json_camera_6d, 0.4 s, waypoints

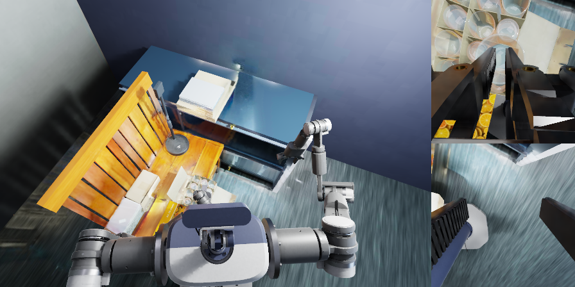R 391 105 1310, -2 50 86, 100 -2 4, 73. L -60 299 1366, 4 21 98, 99 13 -6, 11. Camera 1479, 0 -50 -86
{"right": {"position": [0.391, 0.105, 1.310], "rotation": [-0.034, -0.864, 0.503, 0.999, -0.018, 0.036], "gripper": 0.073}, "left": {"position": [-0.060, 0.299, 1.366], "rotation": [0.136, -0.969, 0.207, 0.990, 0.125, -0.063], "gripper": 0.011}}

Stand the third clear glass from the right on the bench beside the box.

{"right": {"position": [0.391, 0.105, 1.310], "rotation": [-0.033, -0.864, 0.502, 0.999, -0.017, 0.036], "gripper": 0.073}, "left": {"position": [-0.059, 0.296, 1.362], "rotation": [0.134, -0.969, 0.209, 0.990, 0.123, -0.062], "gripper": 0.020}}
